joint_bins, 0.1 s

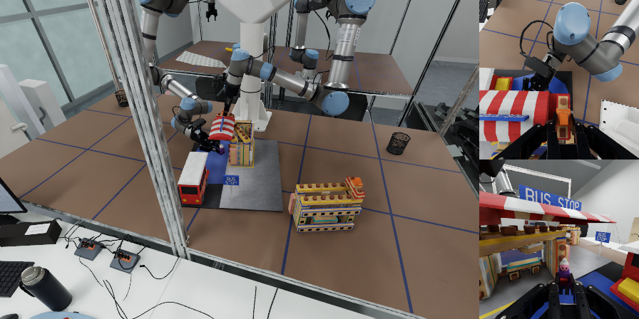R joints 27 -59 86 -177 -95 196, 475 -36 74, 29 93 -22, 95 -30 0, 26. L joints -22 -139 -108 -83 -105 -3, 335 -47 218, 6 -25 -97, -98 -21 0, 31. Camera 1442 365 842, -75 -23 -62, -29 96 0

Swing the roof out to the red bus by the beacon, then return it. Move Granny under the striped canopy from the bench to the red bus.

130 129 125 128 130 130 0 127 126 132 127 127 129 0
